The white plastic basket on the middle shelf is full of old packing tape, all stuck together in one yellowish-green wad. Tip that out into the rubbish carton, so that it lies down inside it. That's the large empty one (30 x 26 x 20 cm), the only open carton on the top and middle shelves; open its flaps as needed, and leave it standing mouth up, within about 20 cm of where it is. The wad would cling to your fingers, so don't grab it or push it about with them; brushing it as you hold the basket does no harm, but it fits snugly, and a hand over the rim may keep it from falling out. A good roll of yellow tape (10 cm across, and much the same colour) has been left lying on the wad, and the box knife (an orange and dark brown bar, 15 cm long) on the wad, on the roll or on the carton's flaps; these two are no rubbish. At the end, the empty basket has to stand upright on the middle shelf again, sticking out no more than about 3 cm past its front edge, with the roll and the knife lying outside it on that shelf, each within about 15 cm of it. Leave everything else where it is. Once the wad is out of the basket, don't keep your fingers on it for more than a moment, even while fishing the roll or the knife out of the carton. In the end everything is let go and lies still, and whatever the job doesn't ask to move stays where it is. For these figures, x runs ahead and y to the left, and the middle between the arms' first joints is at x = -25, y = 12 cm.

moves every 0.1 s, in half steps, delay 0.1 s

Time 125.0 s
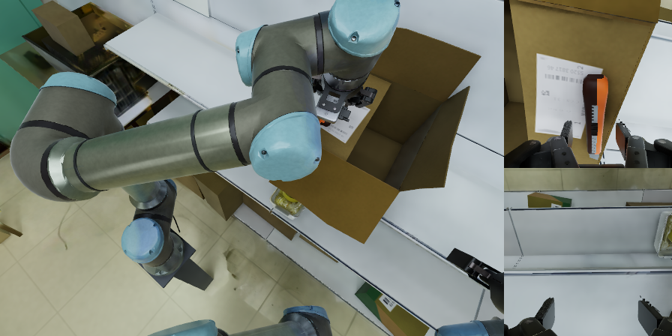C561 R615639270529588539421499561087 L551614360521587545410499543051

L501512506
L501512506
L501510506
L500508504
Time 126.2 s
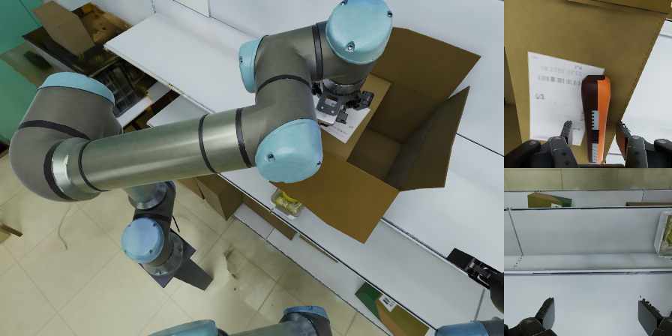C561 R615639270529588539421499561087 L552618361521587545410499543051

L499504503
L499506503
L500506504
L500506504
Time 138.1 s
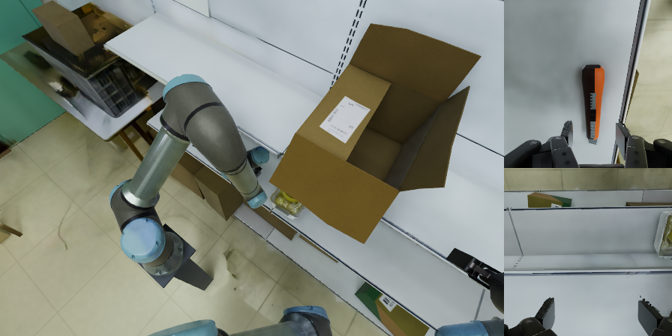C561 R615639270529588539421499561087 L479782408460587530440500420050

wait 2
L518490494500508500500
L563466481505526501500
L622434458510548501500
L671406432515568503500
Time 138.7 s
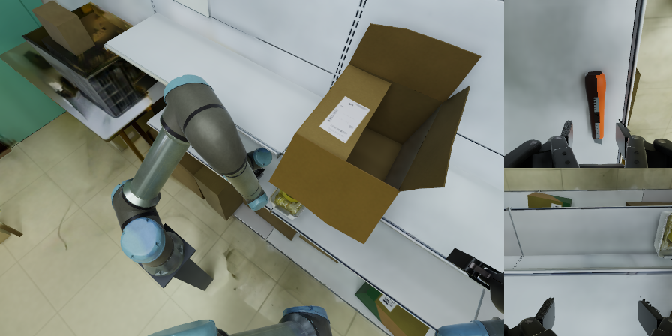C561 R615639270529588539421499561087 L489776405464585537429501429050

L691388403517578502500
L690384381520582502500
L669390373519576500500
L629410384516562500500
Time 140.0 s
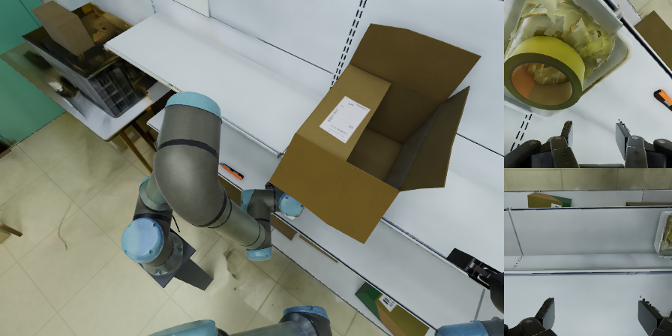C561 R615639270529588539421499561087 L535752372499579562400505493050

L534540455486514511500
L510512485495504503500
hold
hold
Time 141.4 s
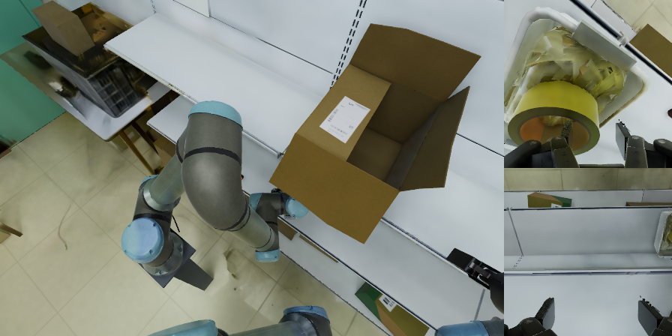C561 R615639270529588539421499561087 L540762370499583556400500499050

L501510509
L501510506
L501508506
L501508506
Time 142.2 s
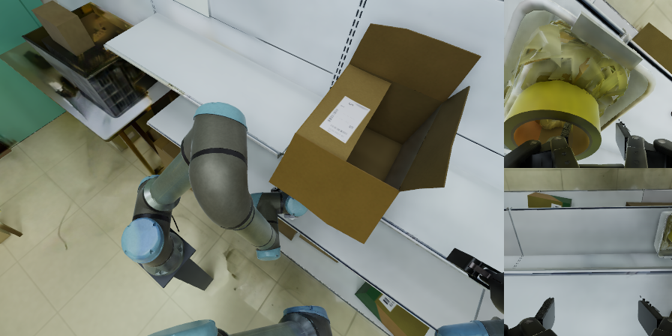C561 R615639270529588539421499561087 L540764372499583556400500499050

L500506504
L500506504
L500506504
L500506504
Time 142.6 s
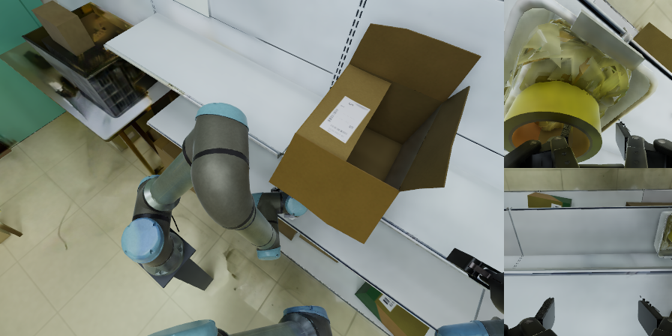C561 R615639270529588539421499561087 L540765372499583556400500499050

L500506504
L500506504
L501506506
L501506506
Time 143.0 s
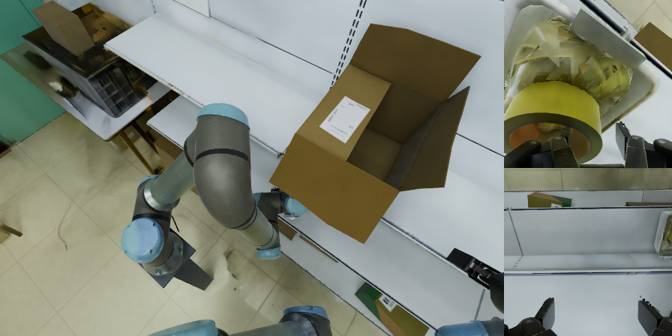C561 R615639270529588539421499561087 L540766373499583556400500499050

L500504504
hold
hold
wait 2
L500502500500500500460
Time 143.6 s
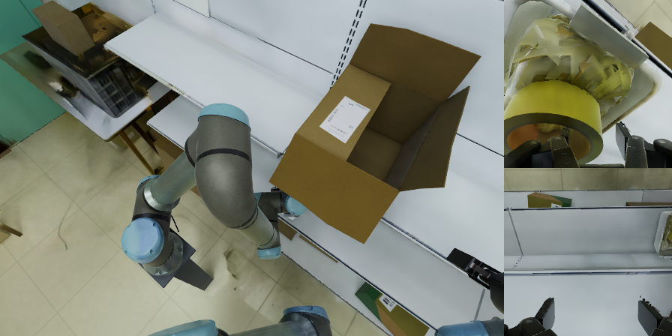C561 R615639270529588539421499561087 L540766373499583556400499499050

L500500500500500500460
L500500500500500500460
L500500500500500500468
L500500500500500500482
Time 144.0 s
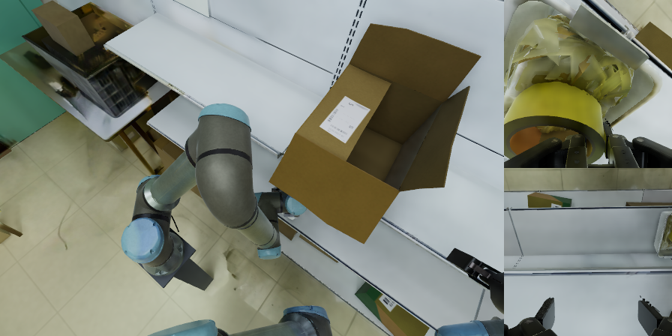C561 R615639270529588539421499561087 L540766373499583556400499499019

L500500500500500500482
L500500500500500500482
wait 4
L499488498
L498476497
L498466497
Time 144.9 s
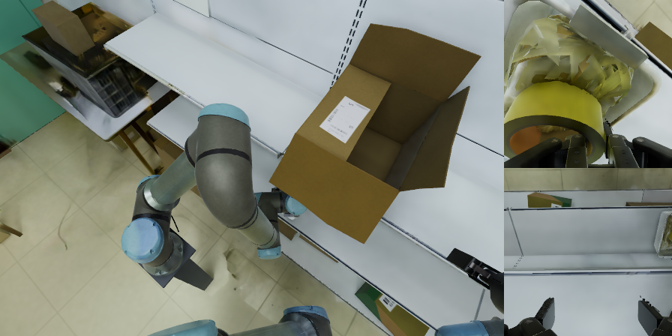C561 R615639270529588539421499561087 L540765373499583556400499499019

L497466495
L497466495
L497472495
L495476491
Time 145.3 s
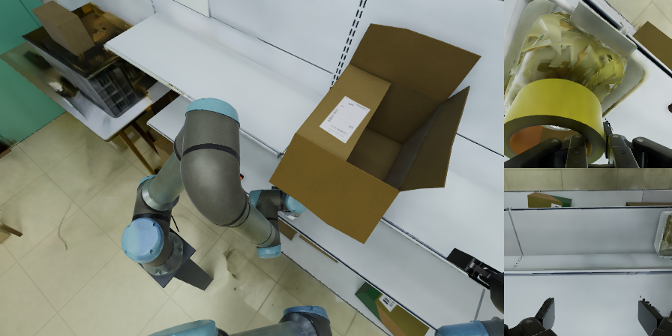C561 R615639270529588539421499561087 L539759373499583556400499499019

L489478486
L486476480
L486476480
L487474482
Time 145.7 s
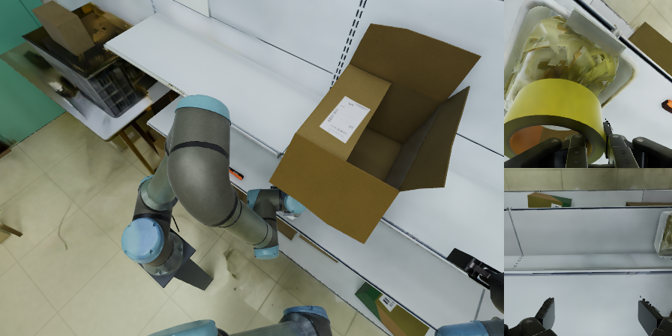C561 R615639270529588539421499561087 L537755370499583556400499499019

L489478486
L488480484
L487480482
L486476480
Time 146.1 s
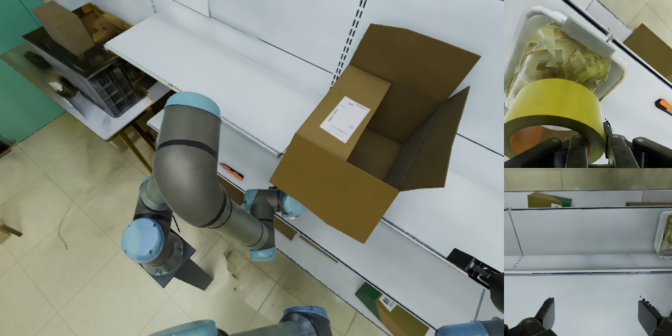C561 R615639270529588539421499561087 L535751367499583556400499499019

L486476480
L486476480
L488480484
L492488491
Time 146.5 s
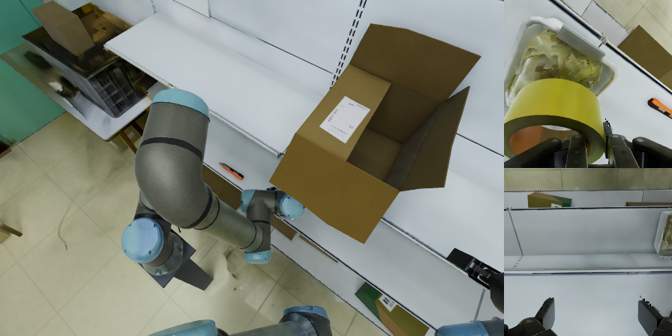C561 R615639270529588539421499561087 L533747364499583556400499499019

L498496497
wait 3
L496506514500496500490
L484524556500486500490
L460552617500470500490
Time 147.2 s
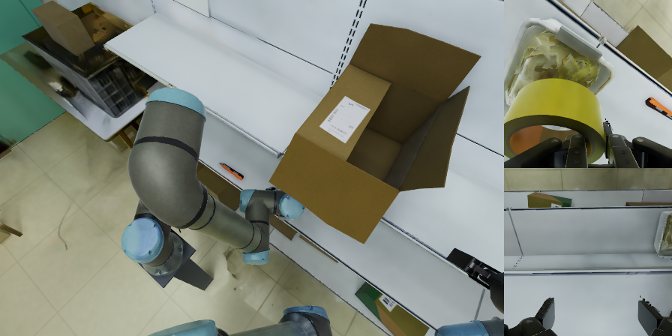C561 R615639270529588539421499561087 L532747366498583556400499496019

L428582670500456500490
L394604699500448500490
L362618707500444500490
L336622694500444500490
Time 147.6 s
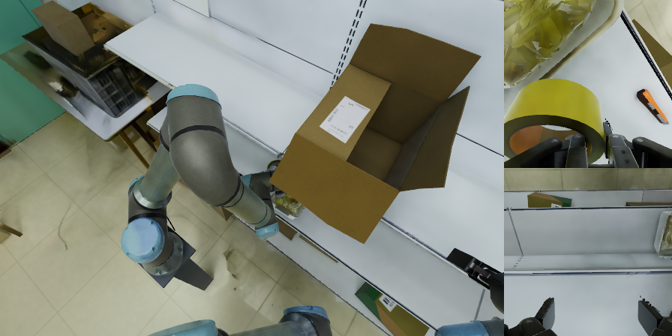C561 R615639270529588539421499561087 L515764400481583553406500467019

L327616667500450500490
L345598624500460500490
L393566575500474500490
L451530531500488500490
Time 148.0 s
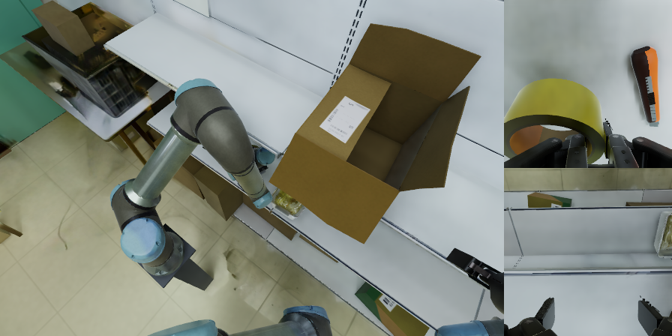C561 R615639270529588539421499561087 L487782425468583546418500443019

L486508508
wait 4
L500506500
L500510500
L500512500
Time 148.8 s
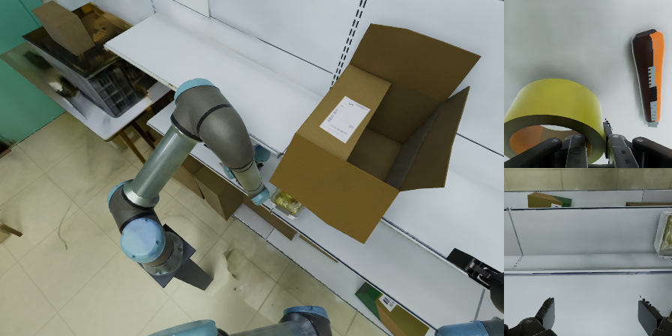C561 R615639270529588539421499561087 L486784426467583546419500442019

L500510500
L500510500
L500510500
L501508502
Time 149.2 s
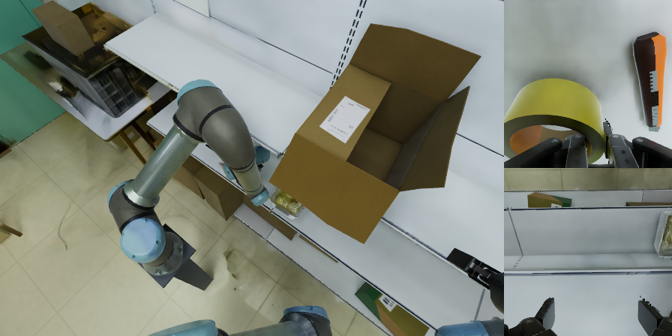C561 R615639270529588539421499561087 L486786426467583546419500442019

L501508502
L501506502
L500506500
L500506500
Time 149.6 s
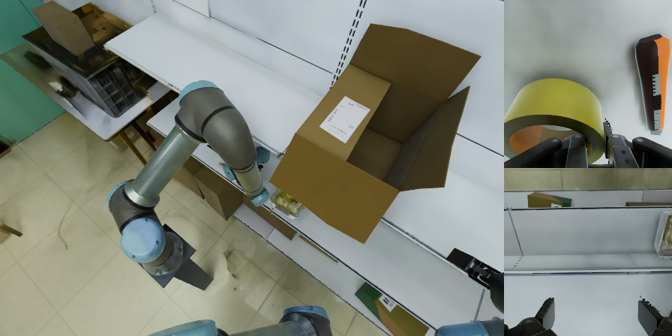C561 R615639270529588539421499561087 L486787426467583546419500442019

L500506500
L501506502
L501506502
L501506502
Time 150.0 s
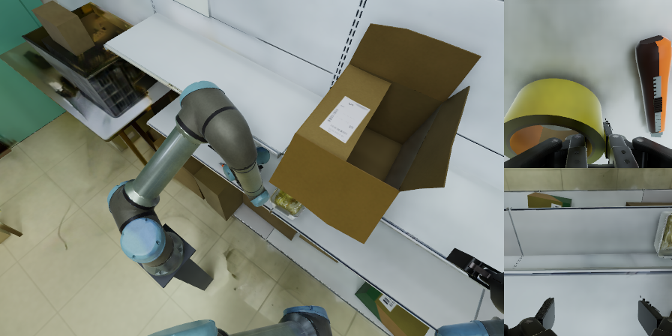C561 R615639270529588539421499561087 L486788426467583546419500442019

L500506500
L500506500
L500506500
L503504501
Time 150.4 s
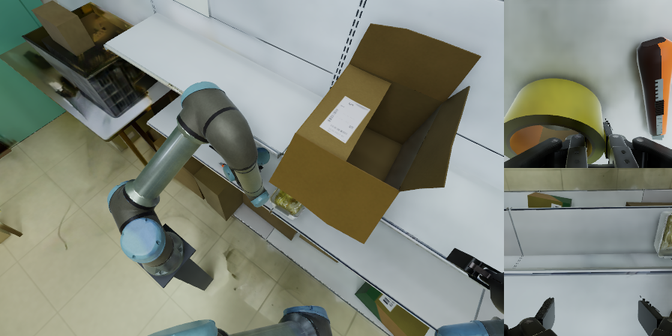C561 R615639270529588539421499561087 L486789426467583546419500442019

hold
hold
hold
hold
L500500500500500500528
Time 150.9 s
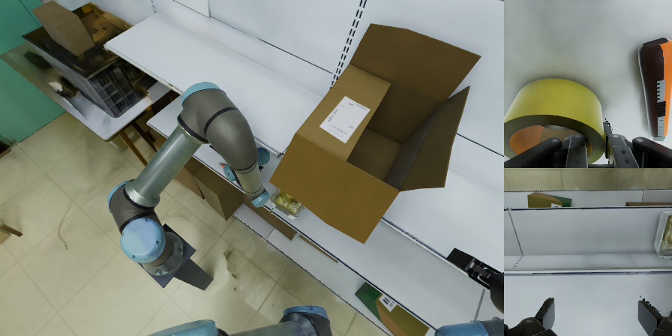C561 R615639270529588539421499561087 L486789426467583546419500442019

L500498500500500500528
L502496499500500500528
L501492497500500500518
L504482495500500500505
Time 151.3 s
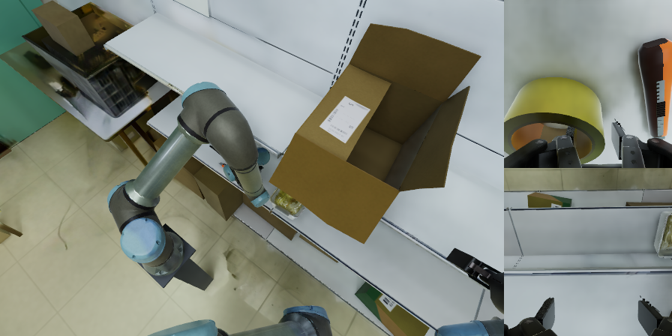C561 R615639270529588539421499561087 L486789426467583545419500442047

L503472494
L507466491
L505466492
L507466491
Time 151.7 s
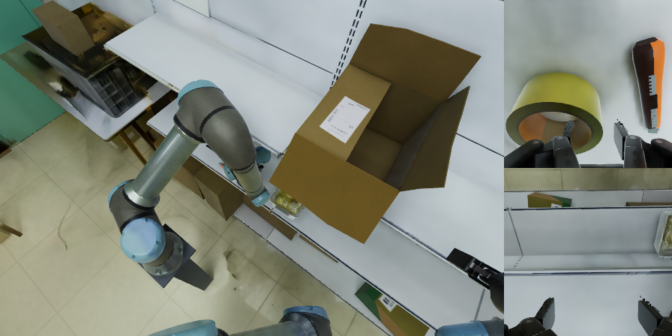C561 R615639270529588539421499561087 L487784424467583545419500442047

L505466492
L507466491
L504476495
L503488498
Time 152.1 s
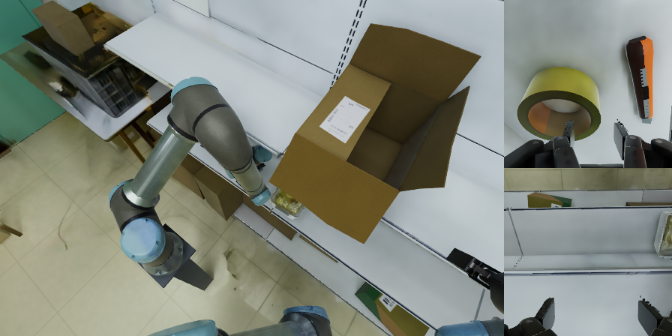C561 R615639270529588539421499561087 L488779423467583545419500442047

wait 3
L490498503499498498500
L466498513494490494500
L427500527491478489500
L389500540487464482500
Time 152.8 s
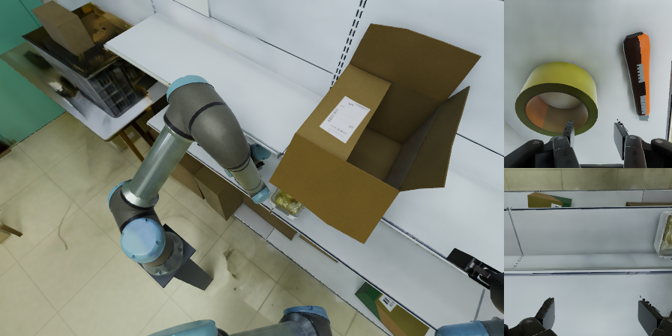C561 R615639270529588539421499561087 L482778425467585541422500437047

L360498546485456474500
L336492545483450468500
L323486539484446465500
L314480531486442464500
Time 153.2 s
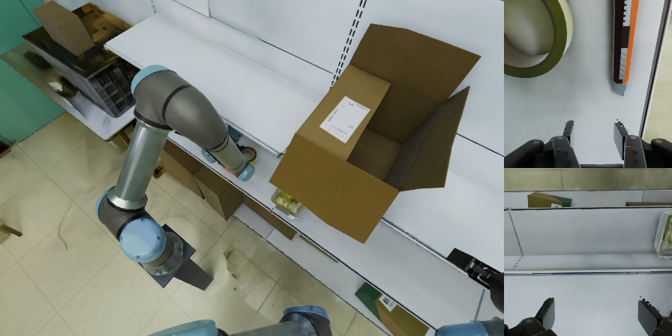C561 R615639270529588539421499561087 L454778433474594523445505417047

L312476523489442462500
L315470514494444459500
L328466504498448462500
L346462498501454467500
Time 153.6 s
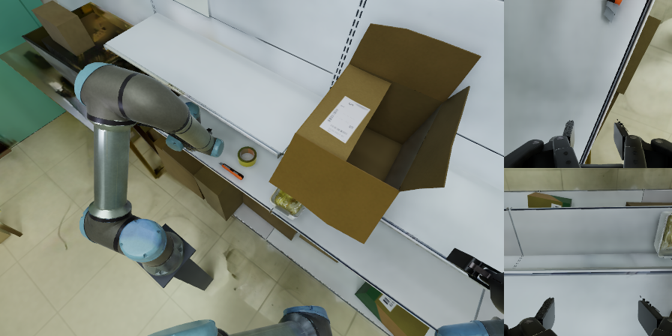C561 R615639270529588539421499561087 L421773436492599511480510403047

L369466494503462473500
L401472493504472479500
L439482494502482487500
L473490497501492495500
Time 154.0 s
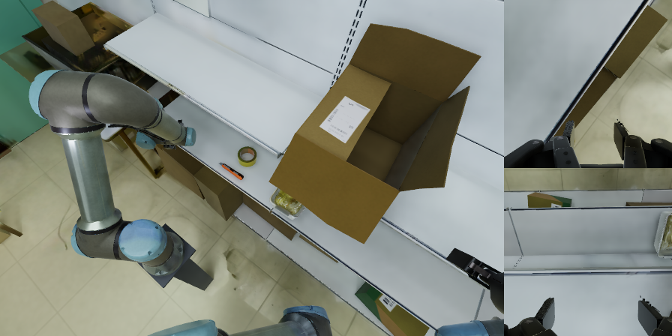C561 R615639270529588539421499561087 L402768434504599512501512401047

L491496501
hold
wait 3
R488478519501492497500
R451424566506470490500
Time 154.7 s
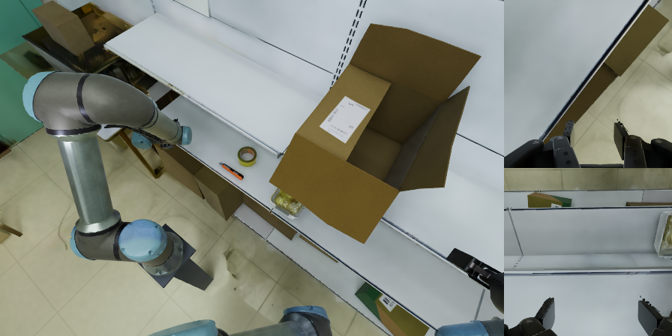C561 R615638270529588539420499561087 L401767434504599512502512401047

R394356623510442482500
R335306653516422476500
R379366602512446486500
R363370583514448485500
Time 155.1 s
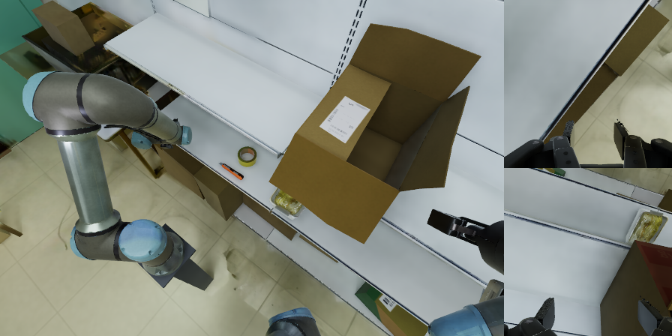C561 R591610293521581556404507526087 L400767434504599512502512401047

R358380567513450487500
R349374563512448486500
R429446525506476494500
R482486506502494499500
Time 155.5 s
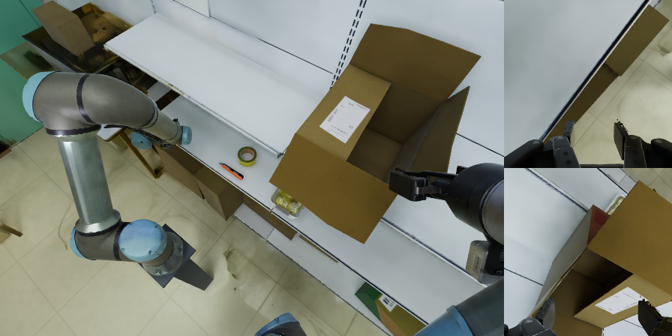C561 R571592302510576565401513501087 L400767434504599512502512401047

hold
hold
hold
hold
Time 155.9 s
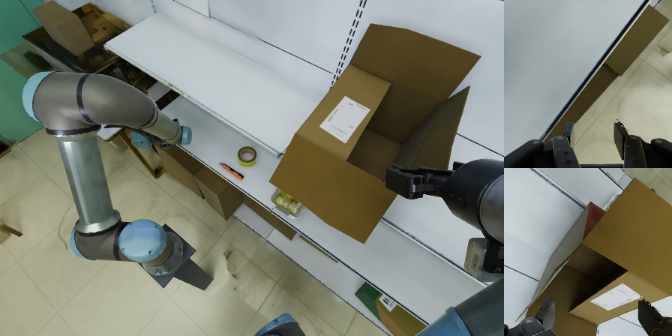C561 R571592302510575565401512501087 L400767434504599512502512401047

R500522528496494509500
R494570585487482533500
R478618636478472553500
R470614627476474549500
R478564569486486524500
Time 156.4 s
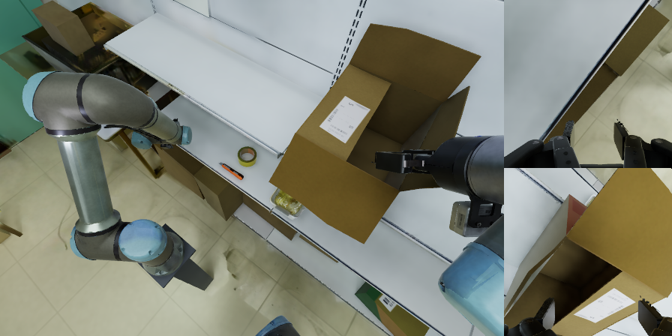C561 R568609321482581556402487488087 L400767434504599512502512401047

R492518518495496508500
hold
hold
hold
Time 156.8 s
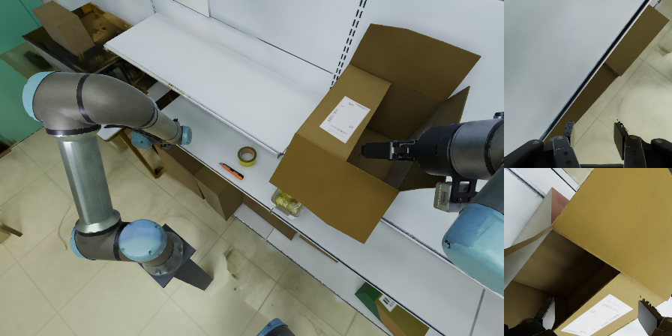C561 R567611323479582554402483487087 L400767434504599512502512401047

hold
R503510505496506498460
R504520511494514497460
R505530516491518496460
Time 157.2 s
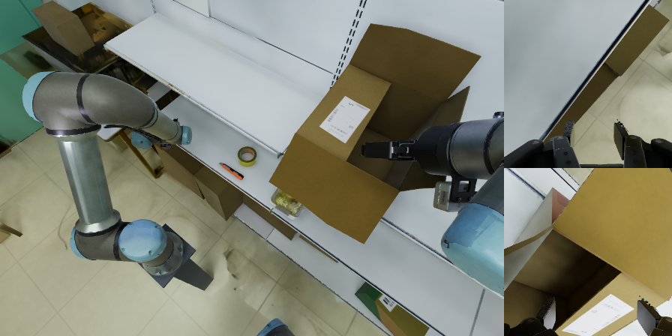C561 R567612324482583553402484490070 L400767434504599512502512401047

R505532516489518497460
R503524512492512498460
R504524511492510498460
R506524510495510499470
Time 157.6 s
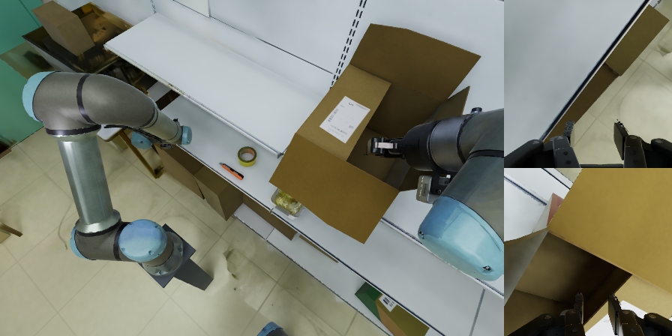C561 R568617326487586550401486500015 L400767434504599512502512401047

R508530514492512498485
R508530514492512498495
R509532516492512498500
R509526511493510500500
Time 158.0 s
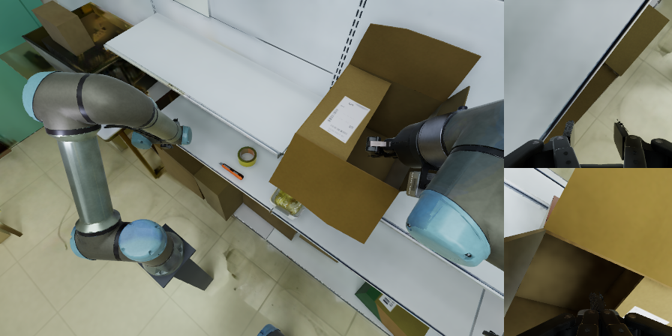C561 R570622329492588546401487508000 L400767434504599512502512401047

R505524516500506500500
R502522520507504500500
R500524523513504502500
R499524522511504503500
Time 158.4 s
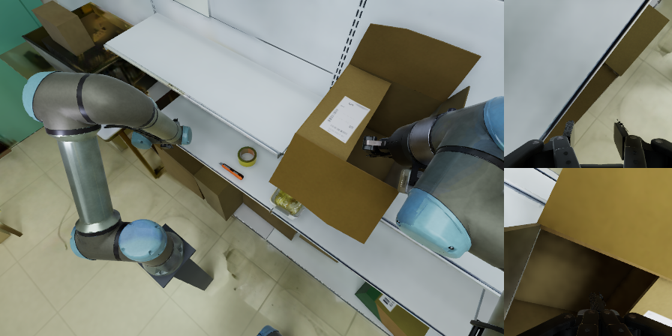C561 R571626332494587549402487511000 L400767434504599512502512401047

R499524522511504503500
R500520519510504501500
R491518519513502502500
R486516520514502501500
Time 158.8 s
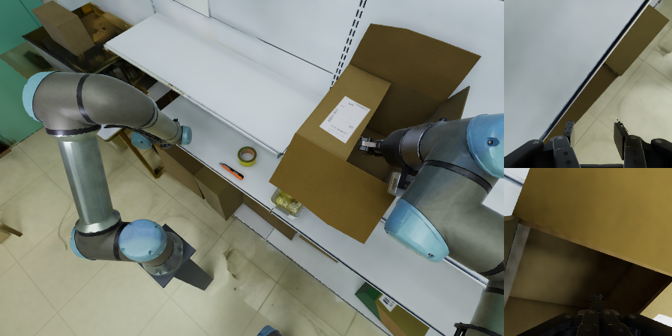C561 R571630336494583555402485513000 L400767434504599512502512401047

R481518523517500502500
R483514519515500503500
R487496513511500503500
R491478505507500500500
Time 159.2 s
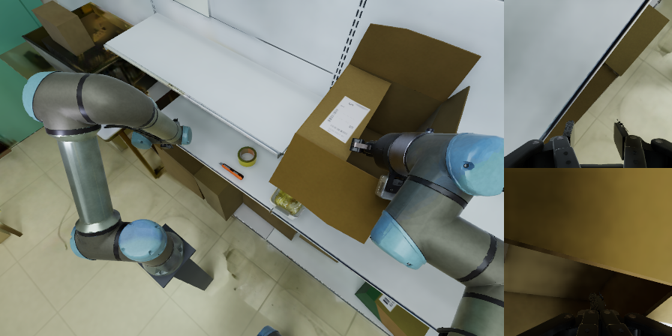C561 R568632340493578563402482511000 L400767434504599512502512401047

R495466503507500500500
R493466504507500500500
R493466504505500501500
R495474503
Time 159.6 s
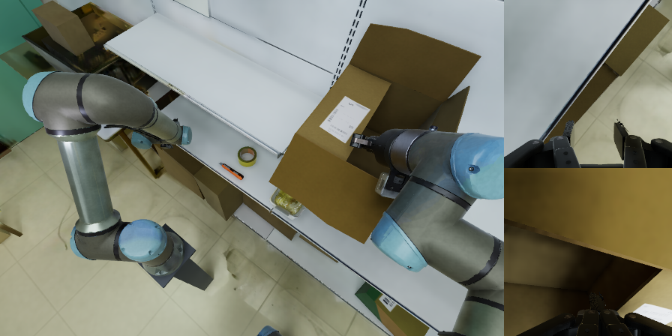C561 R567626340493575566402482511000 L400767434504599512502512401047

R490476503507498500500
R489476504513496502500
R487470505515496503500
R487468505514496504500
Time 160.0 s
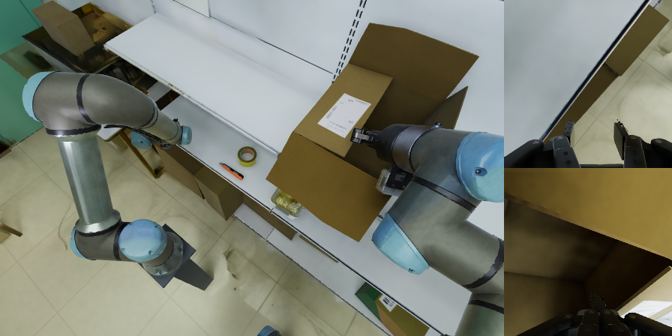C561 R565621341491571570402480507000 L400767434504599512502512401047

R487470505513496502500
R489478504510496501500
R487480505510496501500
R482478506510494501500
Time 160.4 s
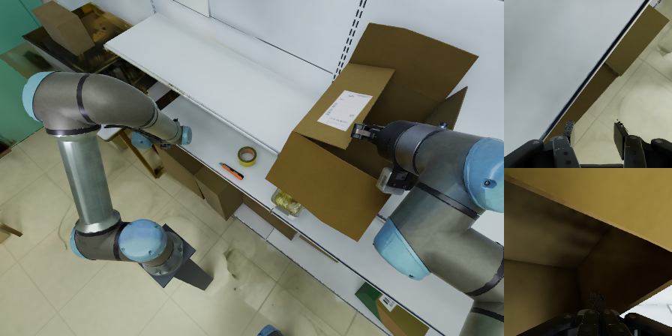C561 R563617342489566575402479504000 L400767434504599512502512401047

R480474505511494503500
R480474505511492503500
R480476505511494503500
R478476506511494503500
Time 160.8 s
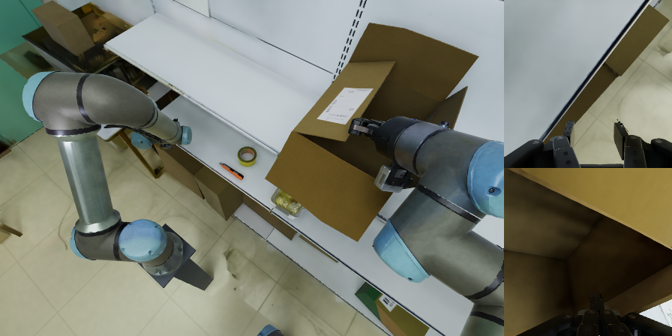C561 R560612344484560579403477498000 L400767434504599512502512401047

R476482507507492500500
R471486510504490500500
R470488513503490498500
R470486513502490499500
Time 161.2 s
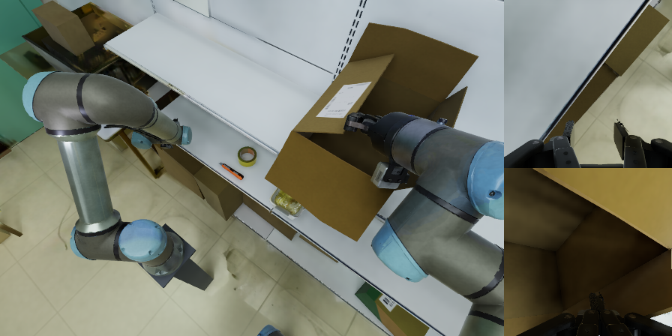C561 R555609345480557580403478492000 L400767434504599512502512401047

R470486513502490499500
R470488513502490499500
R470488513504490500500
R472486512504490500500
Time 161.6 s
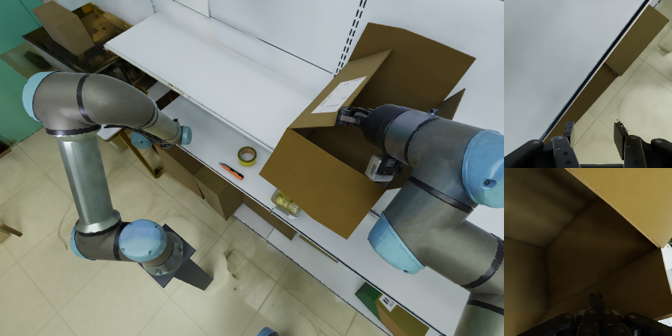C561 R550606347476556579403478486000 L400767434504599512502512401047

R470490513501492502500
R471492515499494503500
R471496517
R471494517499496503500
